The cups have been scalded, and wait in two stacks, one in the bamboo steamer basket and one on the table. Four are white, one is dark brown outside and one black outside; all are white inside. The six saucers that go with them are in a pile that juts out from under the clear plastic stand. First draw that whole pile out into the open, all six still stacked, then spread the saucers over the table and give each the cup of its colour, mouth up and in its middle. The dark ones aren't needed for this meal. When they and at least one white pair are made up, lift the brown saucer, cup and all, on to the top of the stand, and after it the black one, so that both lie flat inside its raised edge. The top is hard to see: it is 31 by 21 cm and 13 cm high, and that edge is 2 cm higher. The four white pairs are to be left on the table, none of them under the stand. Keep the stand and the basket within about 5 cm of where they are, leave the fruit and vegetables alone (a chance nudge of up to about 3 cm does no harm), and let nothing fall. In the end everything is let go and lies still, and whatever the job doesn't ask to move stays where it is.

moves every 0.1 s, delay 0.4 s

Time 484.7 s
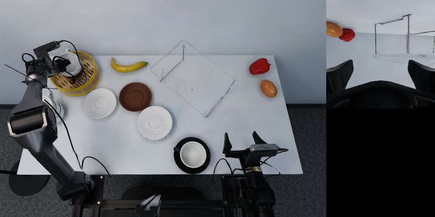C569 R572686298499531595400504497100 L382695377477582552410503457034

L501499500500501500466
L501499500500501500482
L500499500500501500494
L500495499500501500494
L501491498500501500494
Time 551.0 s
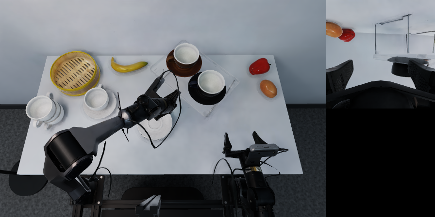C569 R572686298499531595400504497100 L512696332539584538439555443000

L497521504
L495515501
L493509498
L492506497
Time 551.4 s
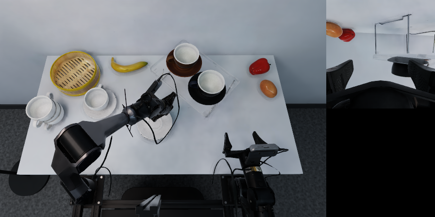C569 R572686298499531595400504497100 L509706333533588534437547438000

L491505496
L490504495
L488503494
L486503491
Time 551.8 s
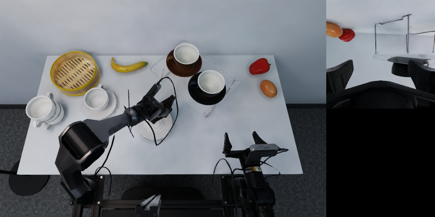C569 R572686298499531595400504497100 L507712332533588533437547438000

L485503490
L485504490
L488501492
L491498495
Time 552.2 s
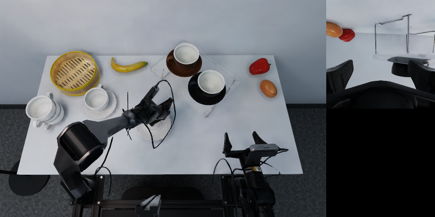C569 R572686298499531595400504497100 L505713330534587534438549439000

L493486498
L494475499
L487470492503498497500
L482468487509498492500
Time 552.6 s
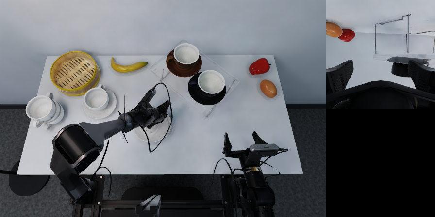C569 R572686298499531595400504497100 L503713328535587535438549439000

L475476479510498490500
L472484475509499491500
L471487474508500492500
L480489483507500494500
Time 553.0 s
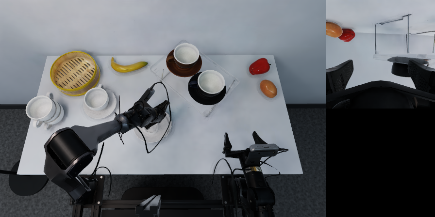C569 R572686298499531595400504497100 L499707324536586536439551439000

L480490483507500494500
L477490480507499494500
L472490475507499493500
L480492483505499495500
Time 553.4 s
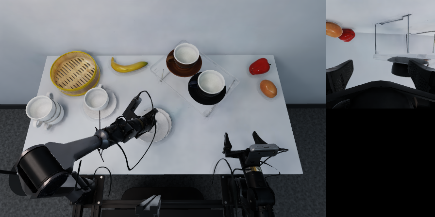C569 R572686298499531595400504497100 L490704315541581542443559443000

L480492482505499495500
L479491481506499494500
L477492479506499494500
L479493482505499495500
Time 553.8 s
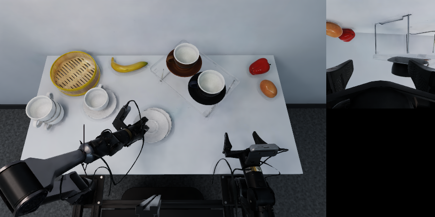C569 R572686298499531595400504497100 L482702307545576546446565446000

L487494490504499496500
L491499493504499496500
L493503495504499496500
L493504495505499496500
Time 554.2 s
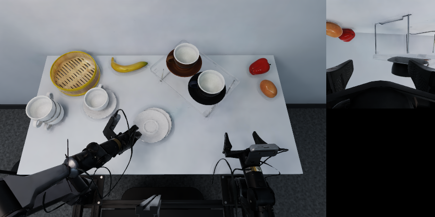C569 R572686298499531595400504497100 L475701300548572549449569449000

L494503496505500496500
L495502497504500496500
L496501498504500496500
L497501498503500496500
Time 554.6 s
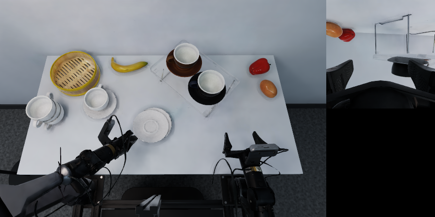C569 R572686298499531595400504497100 L472703297550570551451571450000

L496502498503500497500
L496502498503499498500
L497501499
L498500501
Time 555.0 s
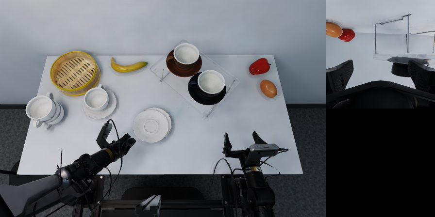C569 R572686298499531595400504497100 L471704296552567553453574452000

L499499502
L499499501
hold
hold
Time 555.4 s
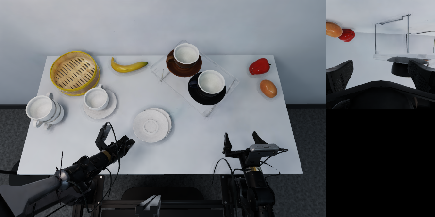C569 R572686298499531595400504497100 L470704295553565554455576454000

hold
hold
hold
L505504507501500498524
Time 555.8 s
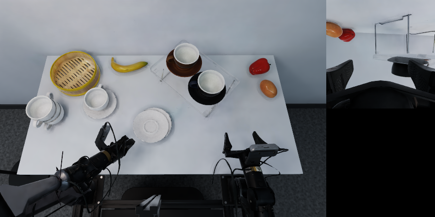C569 R572686298499531595400504497100 L470704295553564555455577454000

L510507512503500497524
L510506512503500496515
L510505511504500496500
L509506509503500496500
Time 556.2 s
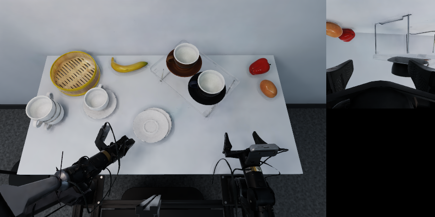C569 R572686298499531595400504497100 L470704296553564555455577455008

L509505509503500496500
L507503506503500497500
L505503505502500497500
L505503505
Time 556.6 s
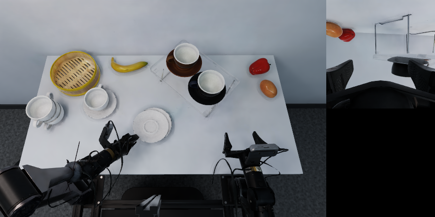C569 R572686298499531595400504497100 L473708299555561557458580457023

L505504505502500498500
L506504505502500497500
L507503506503501497500
L505501504
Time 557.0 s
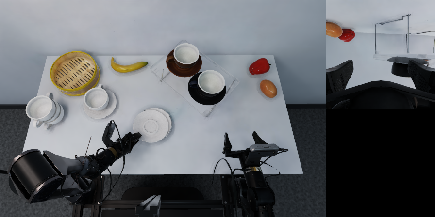C569 R572686298499531595400504497100 L475709301557557559460582459023

L503500502
L502499501
hold
hold
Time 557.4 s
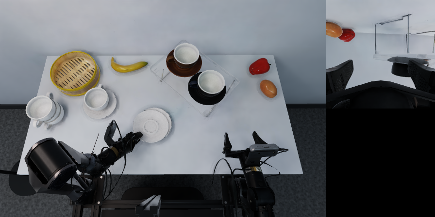C569 R572686298499531595400504497100 L476711303558555560462584461023

hold
hold
L501500501500500500477
L501500501500500500477
L501500501500500500491
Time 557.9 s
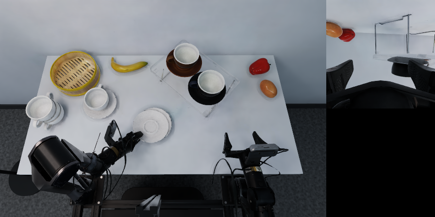C569 R572686298499531595400504497100 L476710303558554560462584461023

L498505498497499501500
L497505498
L498505498
L498501498499499501497
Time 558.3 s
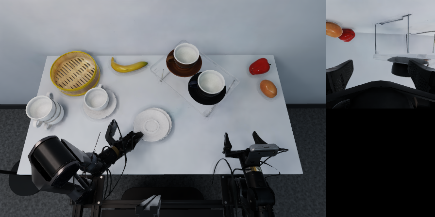C569 R572686298499531595400504497100 L478709304560552561463585463004

L499496499500500500497
L499491500501500499497
L500486501502500498497
L502479503504500495497
L505472505508500492497
L508464507511500489497
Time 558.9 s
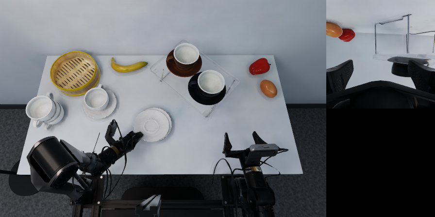C569 R572686298499531595400504497100 L477709303559553561462585463004

L511455510513500487497
L510459510512500489498
L509468509510500491498
L509475508508500492498
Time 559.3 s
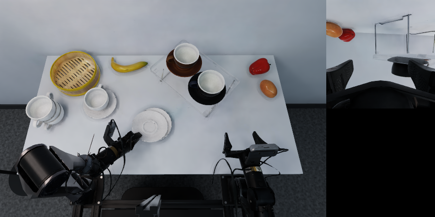C569 R572686298499531595400504497100 L476707303559553561463585462004

L509476508508500492498
L509476508508500492498
L509476508508500492498
L508478508508500493498
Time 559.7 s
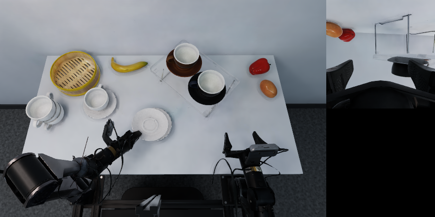C569 R572686298499531595400504497100 L477703303561549562466587465004

L506483507506500495498
L503490504504500497498
L501496501
hold
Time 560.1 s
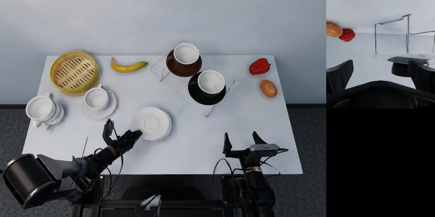C569 R572686298499531595400504497100 L478699304563544564469590468004

hold
hold
hold
hold
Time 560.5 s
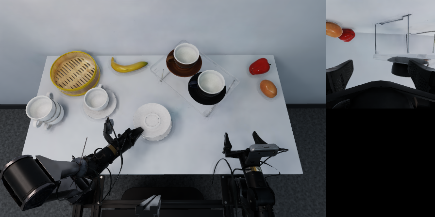C569 R572686298499531595400504497100 L479697305564540566472592471004

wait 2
L514501494499505500498
L528501488499510500498
L526501490500509500498
L528503488499510501498
L532504485499511501498
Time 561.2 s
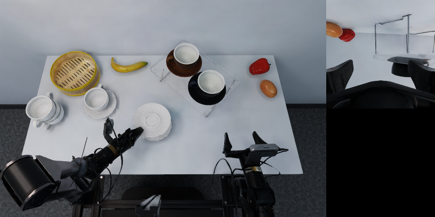C569 R572686298499531595400504497100 L480696305565540565472592472004

L536503482499513501498
L537503479499514501498
L536504476499514502498
L535504475499514502498
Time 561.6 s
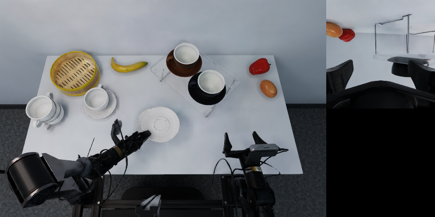C569 R572686298499531595400504497100 L490696300573539556470592476004

L535507472499514502498
L534510471499514503498
L527510475499511503498
L518516482499508504498
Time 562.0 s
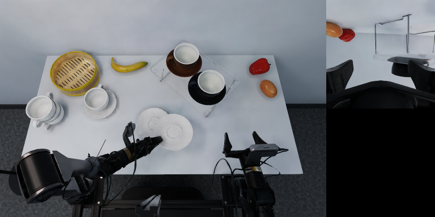C569 R572686298499531595400504497100 L501695293581539545467592481004

L512523488499505504498
L507528493498503505498
L505524497499502503498
L504519500499501502498
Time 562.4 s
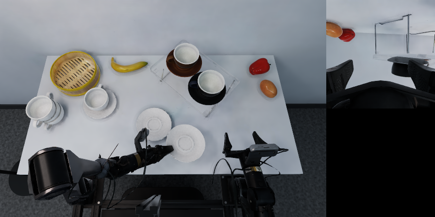C569 R572686298499531595400504497100 L510698285585540534463591485004

L503511500
L503509500
L502510500499500501498
L502511500
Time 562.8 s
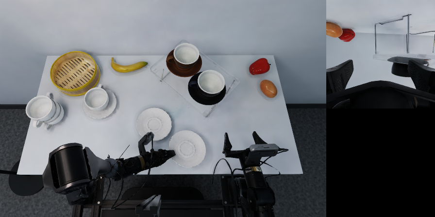C569 R572686298499531595400504497100 L511707283584545531458589484004

L502511500
L502510500499500502497
L502510500
L502508500
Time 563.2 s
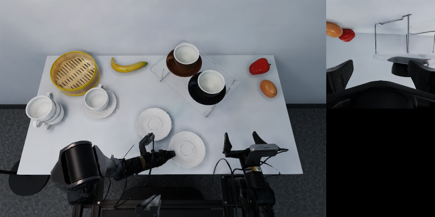C569 R572686298499531595400504497100 L511709283583546531457589484004

L501507500
L501504500
L501502500
L501502500
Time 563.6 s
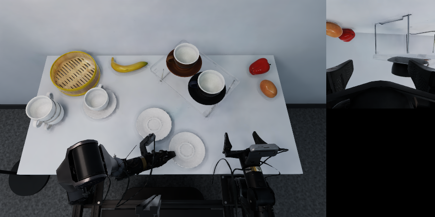C569 R572686298499531595400504497100 L512712283582548531456588483004

L501502500
hold
hold
L500501500500500500540
L500500500500500500540
